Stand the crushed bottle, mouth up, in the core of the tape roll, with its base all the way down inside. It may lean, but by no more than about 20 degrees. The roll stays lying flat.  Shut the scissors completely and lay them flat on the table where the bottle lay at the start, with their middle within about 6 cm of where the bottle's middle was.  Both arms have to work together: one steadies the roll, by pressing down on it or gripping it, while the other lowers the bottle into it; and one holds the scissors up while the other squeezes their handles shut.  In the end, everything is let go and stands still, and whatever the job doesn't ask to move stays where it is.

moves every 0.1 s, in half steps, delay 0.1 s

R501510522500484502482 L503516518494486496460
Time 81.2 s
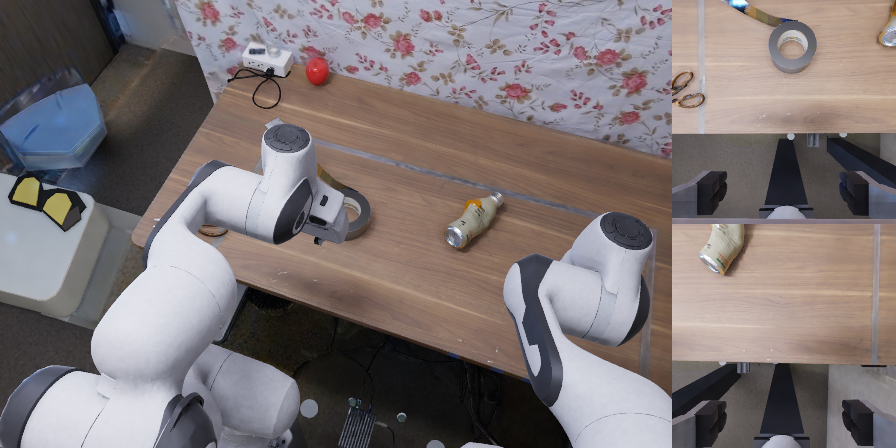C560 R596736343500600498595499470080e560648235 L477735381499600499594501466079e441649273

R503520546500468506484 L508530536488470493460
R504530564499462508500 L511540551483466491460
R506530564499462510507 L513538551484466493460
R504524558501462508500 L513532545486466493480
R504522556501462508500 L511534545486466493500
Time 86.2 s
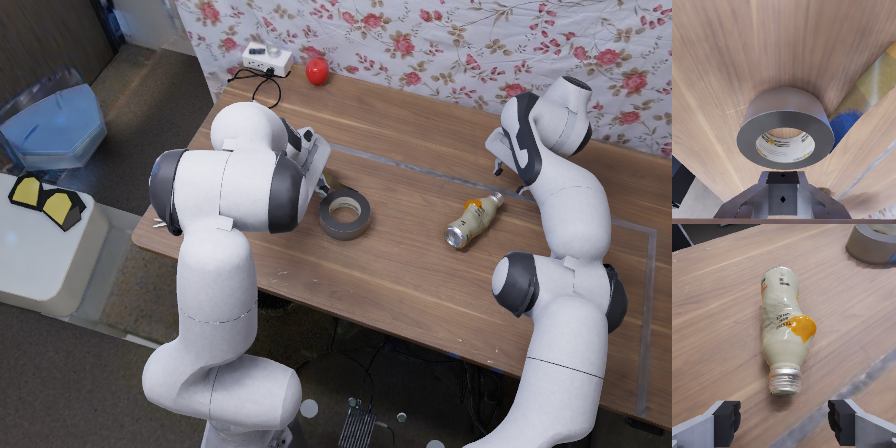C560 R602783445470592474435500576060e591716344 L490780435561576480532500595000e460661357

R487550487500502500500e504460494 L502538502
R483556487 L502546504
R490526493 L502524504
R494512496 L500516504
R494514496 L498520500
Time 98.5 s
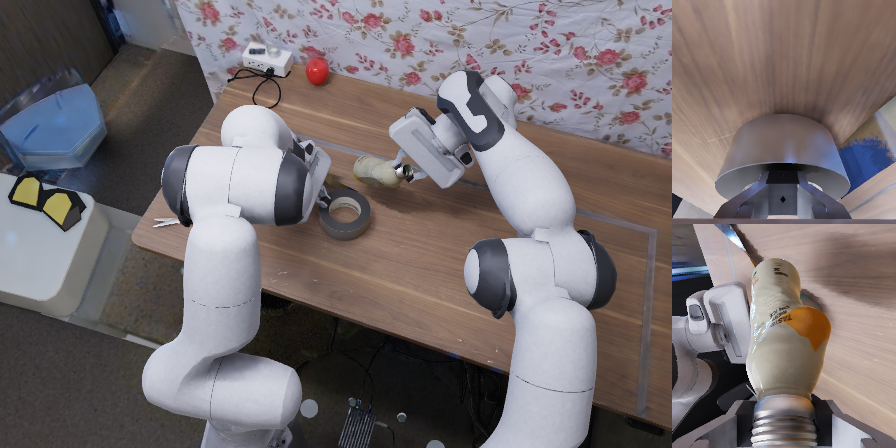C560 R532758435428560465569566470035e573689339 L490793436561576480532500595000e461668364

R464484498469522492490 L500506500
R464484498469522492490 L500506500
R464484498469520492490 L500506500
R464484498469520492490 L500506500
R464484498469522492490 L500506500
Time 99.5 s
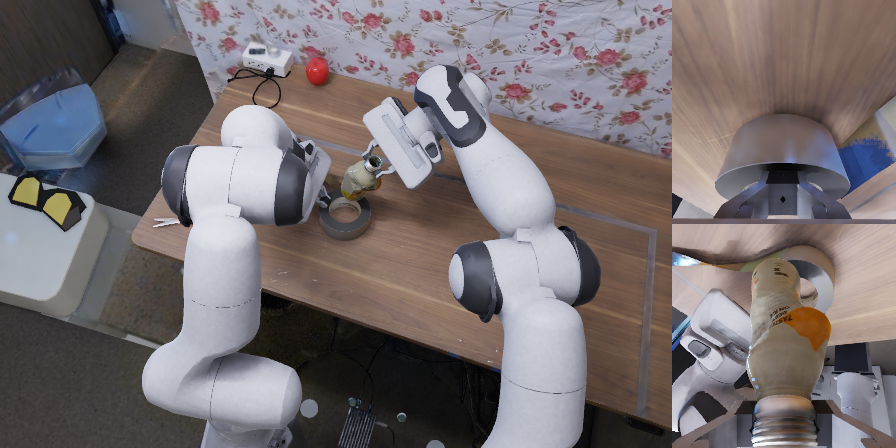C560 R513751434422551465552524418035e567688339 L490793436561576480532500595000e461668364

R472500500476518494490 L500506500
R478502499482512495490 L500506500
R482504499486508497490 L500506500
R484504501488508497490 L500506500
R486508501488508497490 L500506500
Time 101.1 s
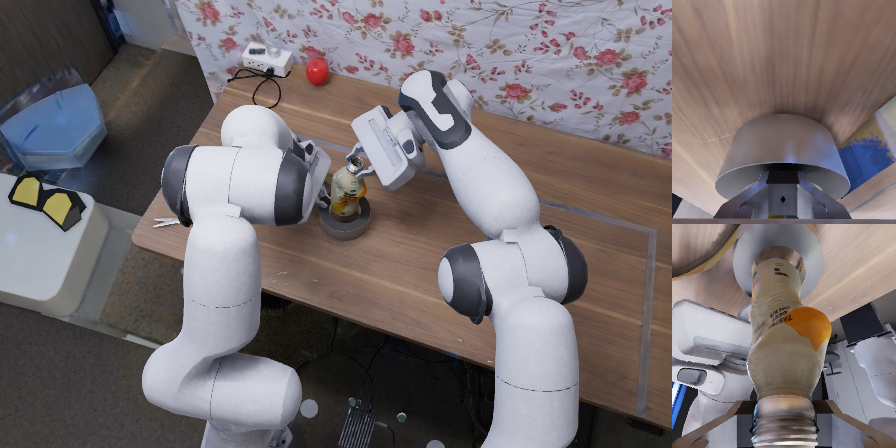C560 R504753434419548466537496407035e563690339 L490793436561576480532500595000e461668364

L500506500
R500504494 L500506500
R497508490 L500506500
R497508490 L500506500
R498510496 L500506500
R500510500 L500506500
R500512500 L500506500
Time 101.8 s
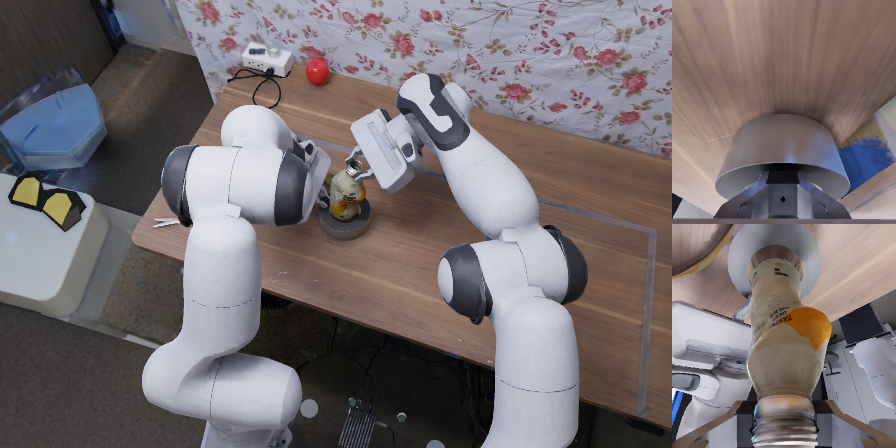C560 R504755432419548465537496407035e563689339 L490793436561576480532500595000e461668364

R500514500 L500506500
R500514500 L500506500
R500514500 L500506500
R498514500 L500506500
R498518500 L500506500
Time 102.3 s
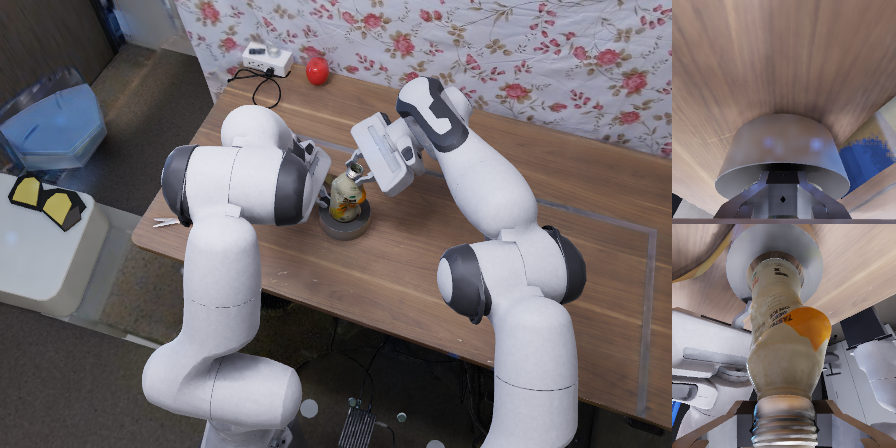C560 R504757432419548465537496407035e563690340 L490793436561576480532500595000e461668364

R500500500 L500506500
R500500500 L500506500
R500490500 L500506500
L500506500
R500504498 L500506500
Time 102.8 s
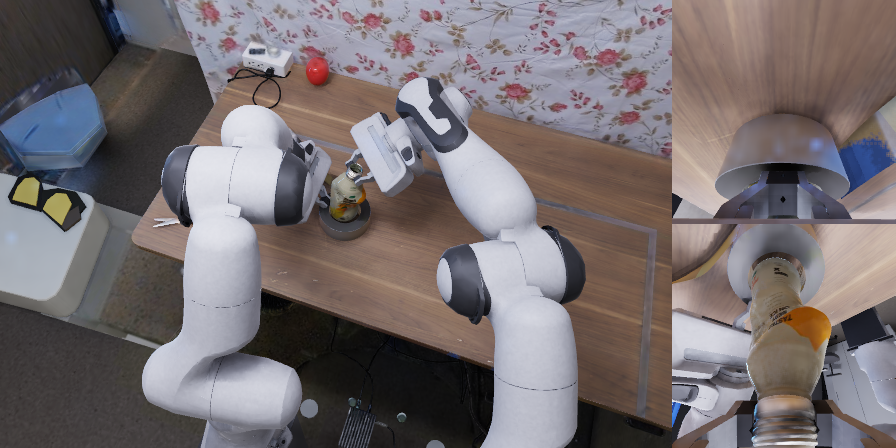C560 R504758433419548465537496407035e563691340 L490793436561576480532500595000e461668364

L500506500
L500506500
L500506500
R500506500 L500506500
R500512500 L500506500
R500514500 L500506500
R500514500 L500506500
R500514500 L500506500
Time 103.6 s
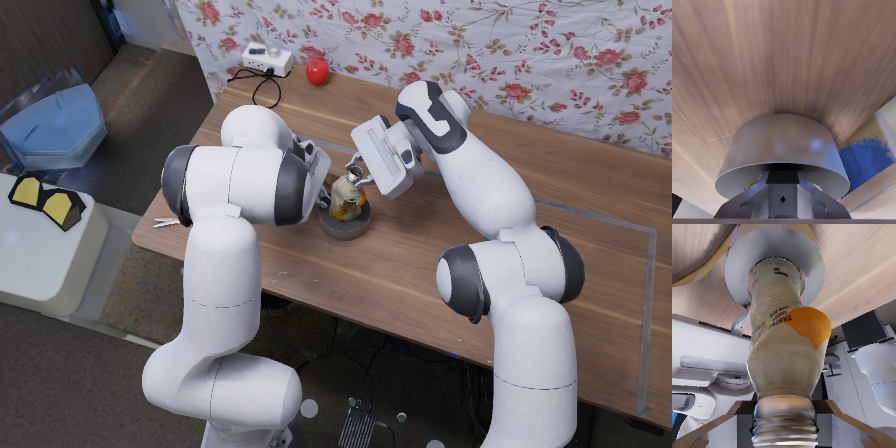C560 R504760432419548466537496407035e563691340 L490793436561576480532500595000e461668364

R500512500 L500506500
R500514500 L500506500
R500514500 L500506500
R500514500 L500506500
R498516500 L500506500
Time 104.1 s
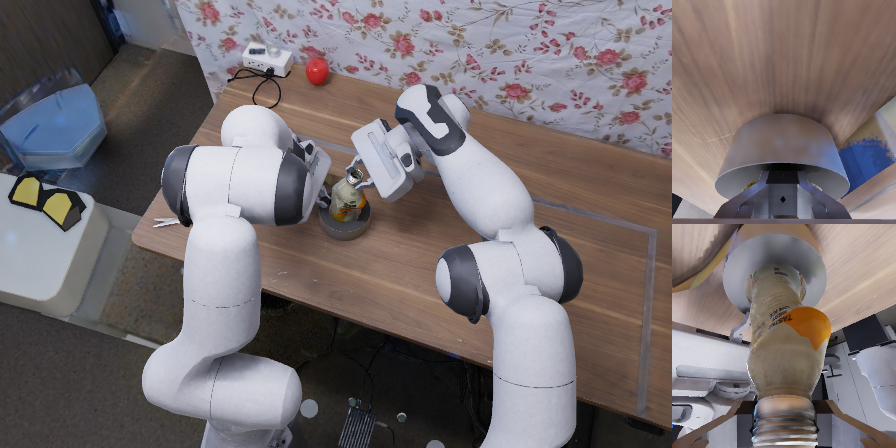C560 R504763432419548466537496407035e563692341 L490793436561576480532500595000e461668364

R498514500 L500506500
R498512500 L500506500
R498514500 L500506500
R498514500 L500506500
R498514500 L500506500
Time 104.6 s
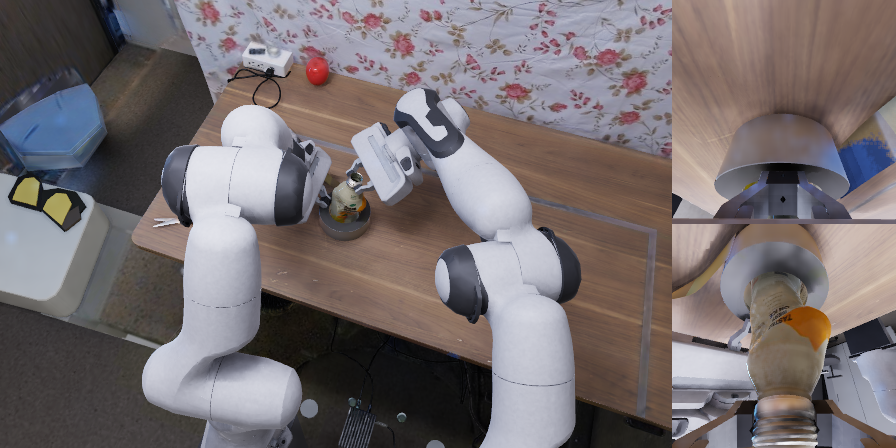C560 R505766432419548466537496407035e563694341 L490793436561576480532500595000e461668364

R498514500 L500506500
R498514500 L500506500
R498514500 L500506500
R498514500 L500506500
R500500500 L500506500
L500506500
L500506500
L500506500
R500500500500500500521 L500506500
R500500500500500500521 L500506500
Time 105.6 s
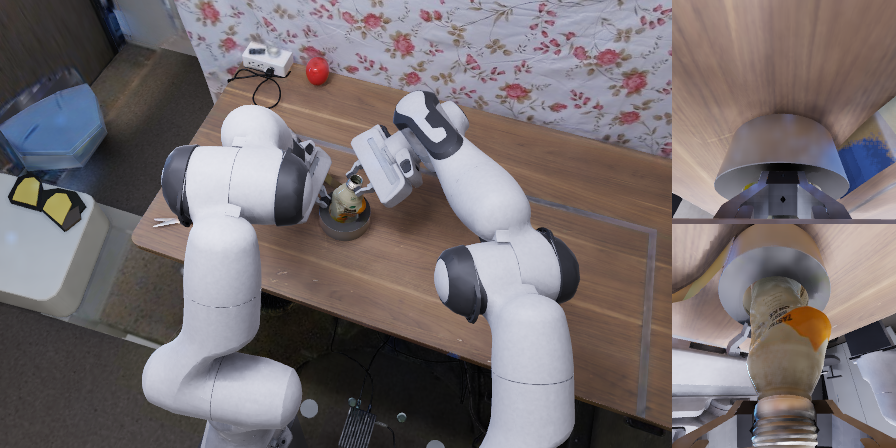C560 R504768432419548466537496407035e563695341 L490793436561576480532500595000e461668364

R500500500500500500521 L500506500
R500500500500500500505 L500506500
L500506500
L500506500
L500506500
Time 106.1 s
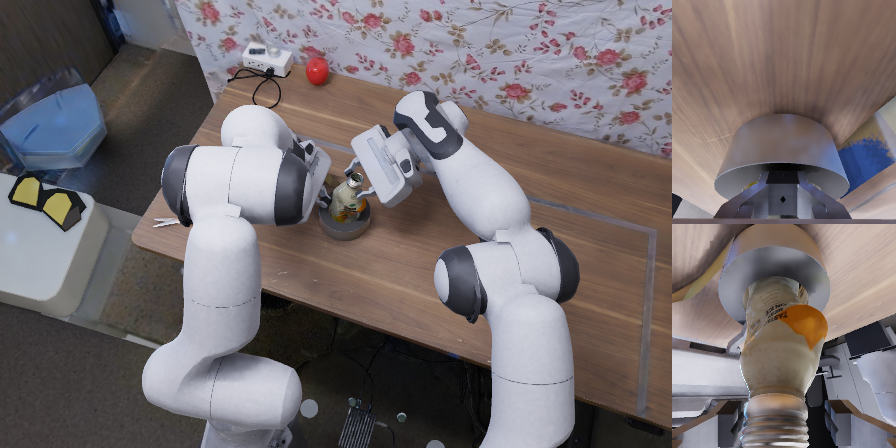C560 R504768432419548466537496407056e563695341 L490793436561576480532500595000e461667364

R525486510500500500522 L482484503
R549472519500500500522 L466460508
R566460526500500500514 L452440509500498502500
R541476515 L470456502
R526484498499506492500 L463486492498498504540
